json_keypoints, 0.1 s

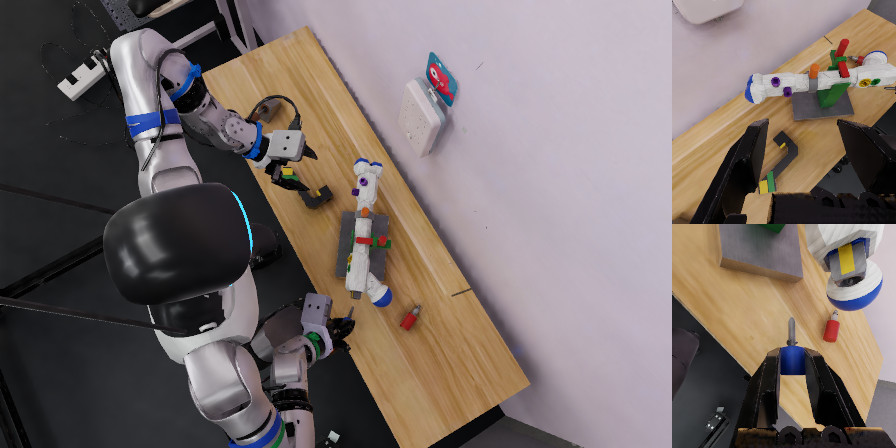R 193 -96 60, 70 23 -68, 70 -42 58, 18. L 202 182 210, 68 -38 -63, -50 -87 -2, 60. Camera 148 -161 1067, 8 26 -96, 95 -30 0
{"right": {"points": [109.2, -123.7, 141.9, 179.4, -87.8, 49.4, 206.3, -104.0, 71.5]}, "left": {"points": [120.8, 227.2, 286.0, 182.0, 147.0, 209.6, 222.1, 216.5, 210.8]}}

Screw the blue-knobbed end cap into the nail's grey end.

{"right": {"points": [95.7, -149.5, 137.0, 192.6, -110.6, 77.1, 202.8, -115.9, 93.5]}, "left": {"points": [121.7, 226.8, 286.0, 183.3, 147.1, 209.5, 222.5, 216.5, 210.4]}}
